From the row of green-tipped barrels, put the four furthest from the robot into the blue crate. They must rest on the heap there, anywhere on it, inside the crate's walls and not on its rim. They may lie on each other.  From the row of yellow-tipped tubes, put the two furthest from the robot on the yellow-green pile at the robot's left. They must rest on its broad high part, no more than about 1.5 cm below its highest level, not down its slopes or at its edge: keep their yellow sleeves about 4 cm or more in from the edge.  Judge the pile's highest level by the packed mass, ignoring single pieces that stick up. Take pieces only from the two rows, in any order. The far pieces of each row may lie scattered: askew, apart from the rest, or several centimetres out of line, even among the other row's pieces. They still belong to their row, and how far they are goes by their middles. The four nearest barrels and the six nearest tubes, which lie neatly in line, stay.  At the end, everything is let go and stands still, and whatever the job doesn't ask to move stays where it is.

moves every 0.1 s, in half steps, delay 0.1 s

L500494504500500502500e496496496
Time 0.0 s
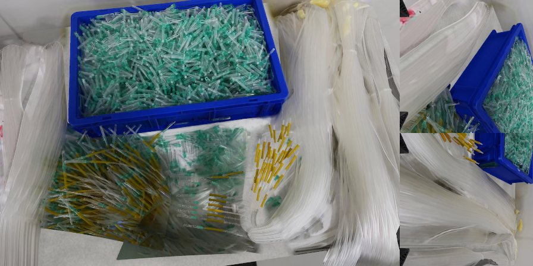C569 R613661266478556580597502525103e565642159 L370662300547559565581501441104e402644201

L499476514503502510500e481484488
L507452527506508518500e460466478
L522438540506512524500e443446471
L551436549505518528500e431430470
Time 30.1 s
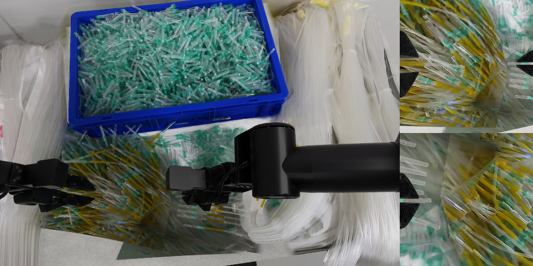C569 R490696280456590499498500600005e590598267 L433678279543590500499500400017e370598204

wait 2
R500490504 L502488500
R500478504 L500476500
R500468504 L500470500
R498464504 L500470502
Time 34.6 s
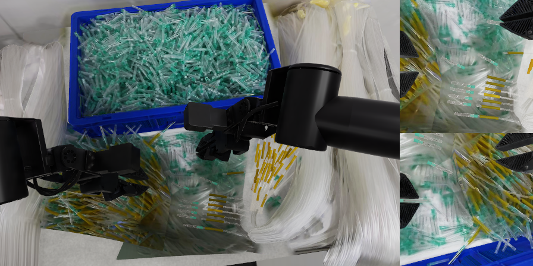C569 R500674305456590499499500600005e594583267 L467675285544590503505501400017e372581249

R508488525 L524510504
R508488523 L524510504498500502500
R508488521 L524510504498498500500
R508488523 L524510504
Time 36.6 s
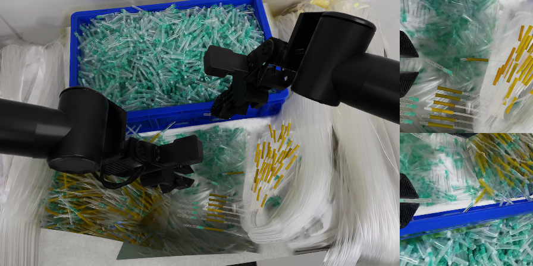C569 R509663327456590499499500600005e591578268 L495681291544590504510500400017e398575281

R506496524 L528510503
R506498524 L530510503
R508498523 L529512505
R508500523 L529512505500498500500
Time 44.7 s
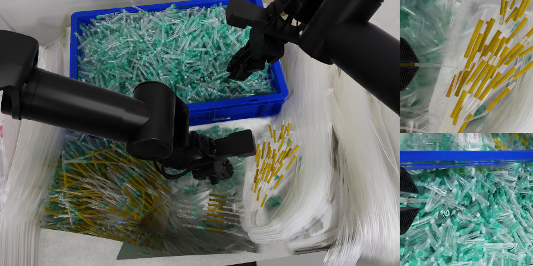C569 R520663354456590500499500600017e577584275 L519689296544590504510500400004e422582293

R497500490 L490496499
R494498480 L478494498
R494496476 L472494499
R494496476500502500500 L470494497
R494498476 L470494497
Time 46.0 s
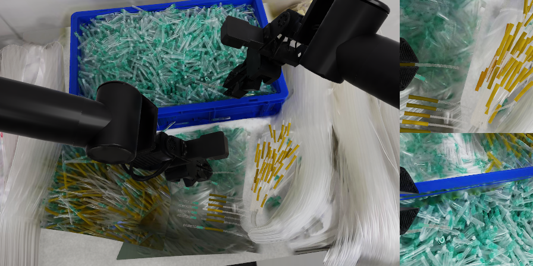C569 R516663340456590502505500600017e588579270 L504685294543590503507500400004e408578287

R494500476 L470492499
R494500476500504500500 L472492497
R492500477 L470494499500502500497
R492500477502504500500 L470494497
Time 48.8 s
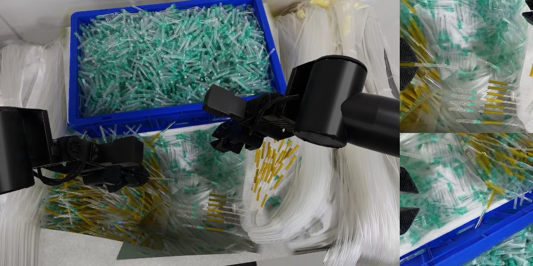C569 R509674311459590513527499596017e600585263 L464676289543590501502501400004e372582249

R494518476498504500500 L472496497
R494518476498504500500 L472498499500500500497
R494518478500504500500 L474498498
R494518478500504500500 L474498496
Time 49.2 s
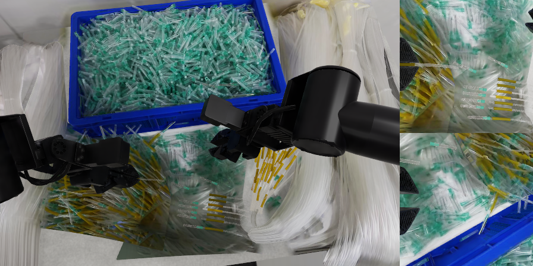C569 R508677308459590514530499596017e600587262 L459676288543590501501500400004e369586241

R494518476498504502500 L474498496
R494518476498504502500 L474498496500500498497
R494516478 L474498496
R492516479500504500500 L473500493
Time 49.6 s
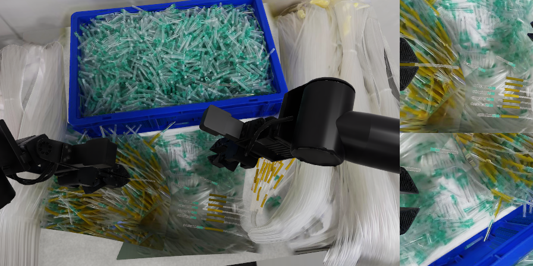C569 R507681303459590514532500595017e601590261 L453675288543590500500501400004e368592231

R492516479 L471500495
R494516476500504500500 L473502493498500500497
R494516478 L473502495
R494516478 L474502496
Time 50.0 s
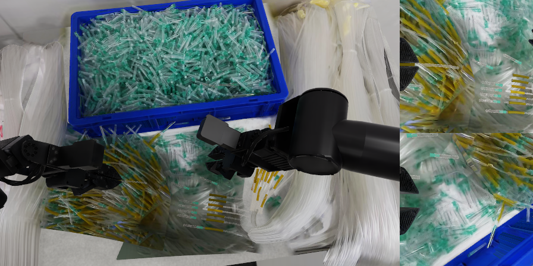C569 R506683300460590516535499594017e601592261 L449674287543590500499500400004e368596224

R494516480498502500500 L474502496
R494514482 L478502496
R495512484 L480504496
R495510484 L482502498
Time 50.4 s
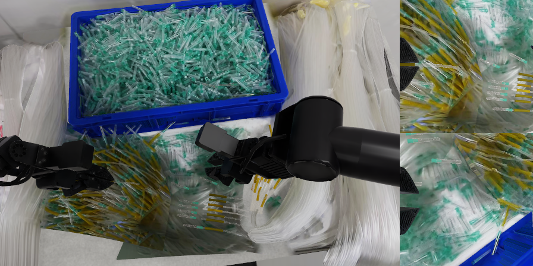C569 R506685297460590516536499593017e601594261 L444674286543590500499500400004e368597219

R495510486 L482502498
R495510488 L484502498
R497510488 L484504498
R495508488 L486504497
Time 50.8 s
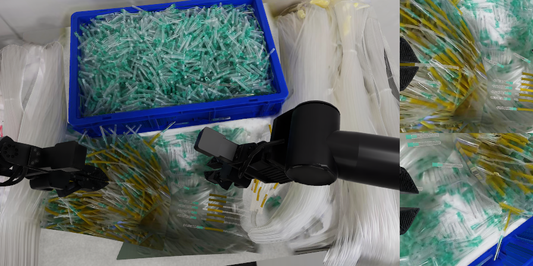C569 R505687295460590516536500593017e601595260 L441674286543590500499500400004e368598216

R497506490 L488504499
R497506492 L490502497
R497508490 L488502497
R497508492 L488502497
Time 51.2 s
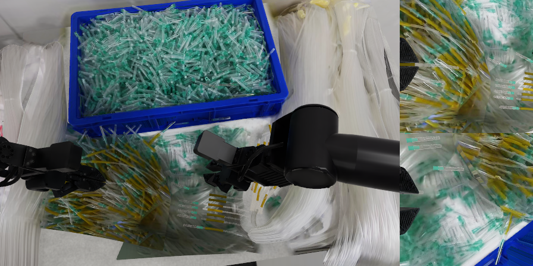C569 R505688294460590516536500593017e601596260 L440674285543590500499500400004e368598214

R495508492 L488502499
R495506492 L488502499
R495506490 L488504499
R495506490 L488504497
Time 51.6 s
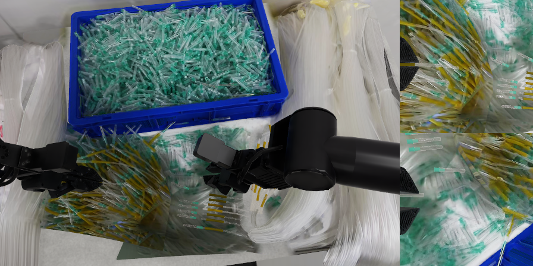C569 R505689293460590516536499593017e601597260 L438674285543590500499500400004e368599212

R495508490 L488502497
R495508490 L488502497
R495506490 L490502499
R497504492 L492504499
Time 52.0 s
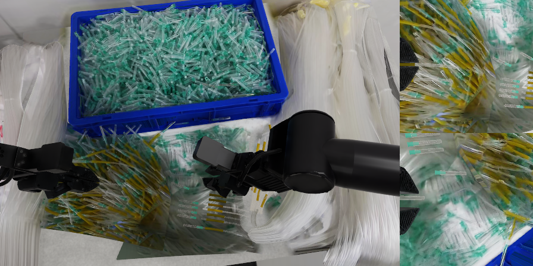C569 R504690292460590516536500593017e601597260 L436673285543590500499500400004e369599211

R498502496 L496504498
R498502498 L496504498
L498502498
R498502498 L498502498
R498502498 L498504498
L498504498
L498502498
hold
L498504498
L498504498
L498504498
hold
R494510501 L498514498
R490520503 L498522500
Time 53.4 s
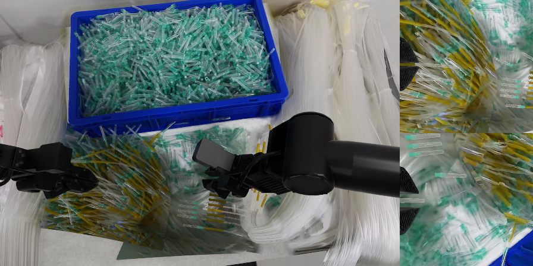C569 R504690292460590516536500593017e601598260 L436674285543590500500500400004e369599211

R492518501 L498520498
R496516498 L500516498
R498518498 L500516500
R498516496 L500514500
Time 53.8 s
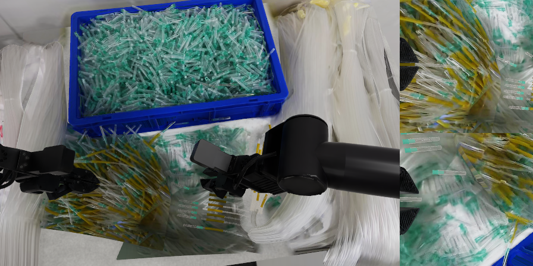C569 R503694292460590516536499593017e600600260 L436678285543590500500500400004e368599211

R500512496 L498512500
R498508498 L500512500
R498506498500500500483 L500508500500502500515
R498502498500500500483 L500504498500502500515
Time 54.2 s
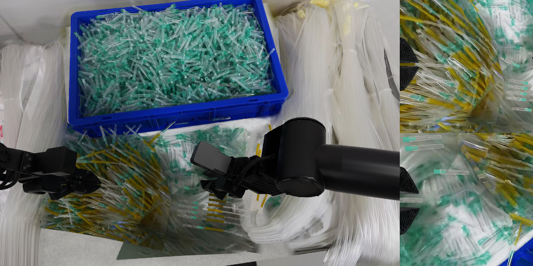C569 R503696292460590516536500593012e600601260 L436680285544590500499500400005e368598212

R500500500500500500489 L498502500500500500513
L498502498500500500506
hold
hold
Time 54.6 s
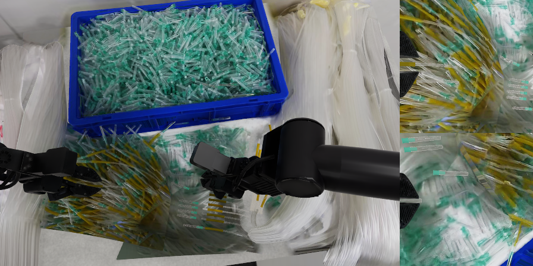C569 R503696292460590516536500593005e599601260 L435680285544590500499500400017e368598212

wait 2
R500490500 L500488500
R500478500 L500476500
R500468502 L502468502
R501464506 L502468502
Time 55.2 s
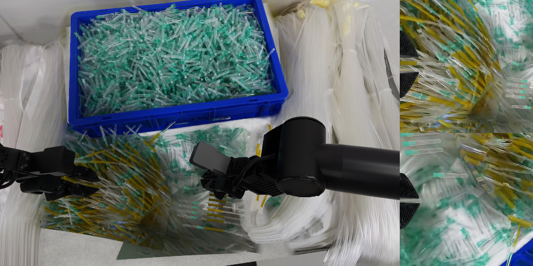C569 R502693291460590516536500593005e600599260 L435677285543590499499500400017e368598211

R500466504 L502468504
R500478504 L502480504
R500490504 L502490504
L502496502
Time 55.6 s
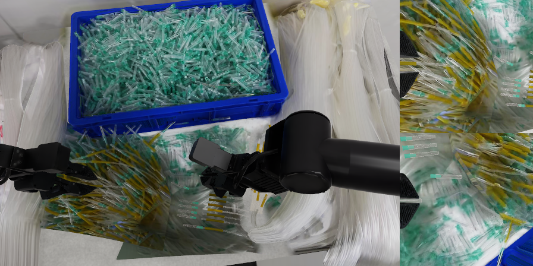C569 R502689292460590516536500593005e600597261 L435673285543590499499500400017e369598210

L502498502
L504498502
L502498502
L502498502
L502498502
L502498502
L502498502
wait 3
R505494508 L510500499
R508488517 L520500500
R510484525 L522502500
R511482527 L520502502500504500500
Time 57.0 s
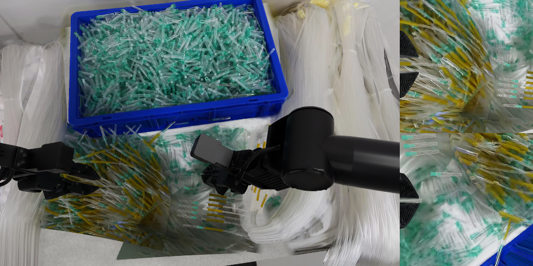C569 R504687294460590516536500593005e601595261 L438673285544590500499500400017e368598212

R511482527 L520502502
R509484527 L520502502500504500500
R511484527 L522502500500506500500
R510484525 L522502502
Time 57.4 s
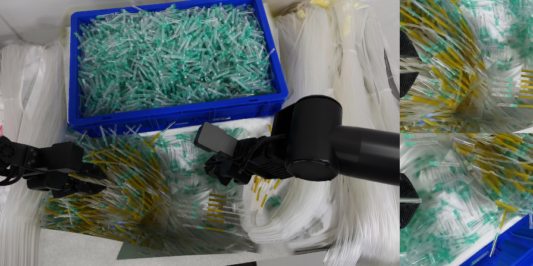C569 R505683298460590516536500593005e601593261 L442673285544590498496500400017e368597217

R510484525 L520502502500504502500
R511484527 L520502500500506502500
R511482527 L520502500500506500500
R511482527 L520502502500506500500
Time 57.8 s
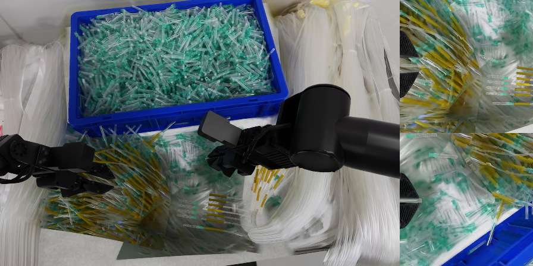C569 R507681302460590516536500593005e601591261 L446674285544590497494500400017e367596221

R511484527 L520504502
R513484527 L518504502500504502500
R510484525 L518502502500506500500
R510482525 L520502502
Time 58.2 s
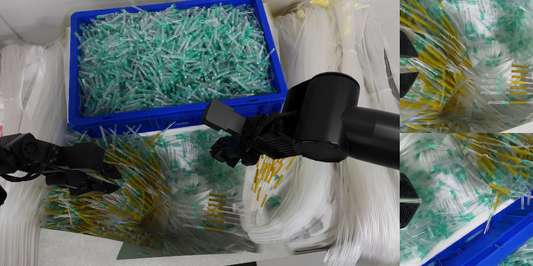C569 R509677307460590516536500593005e601588261 L451674286544590496490500401017e367593228

R510482525 L518504502500504502500
R511484527 L516504502
R511484527 L518502502500506502500
R508484525 L520502502500506500500
